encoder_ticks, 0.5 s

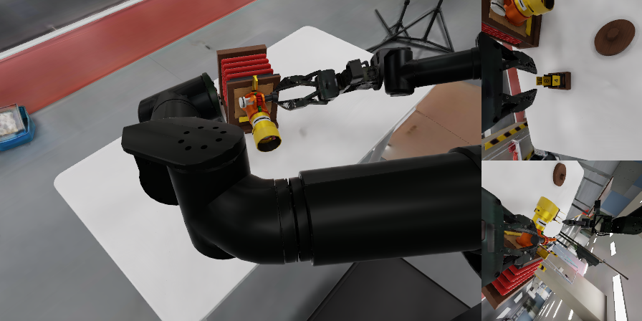R joints -29 -40 54 -75 -7 -29 9, 533 -58 163, 59 80 -14, 70 -42 57, 28. L joints 96 132 81 -80 -79 -42 -17, 582 241 109, 43 -16 -89, 35 94 0, 43. Camera 73 535 789, 45 -44 -77, -70 -71 0
1722,1588,2657,1192,1964,1717,2151,28,3135,3553,2965,1136,1148,1574,1855,43

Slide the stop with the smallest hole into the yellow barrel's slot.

1722,1588,2657,1192,1964,1717,2151,0,3143,3568,2962,1159,1138,1586,1869,43
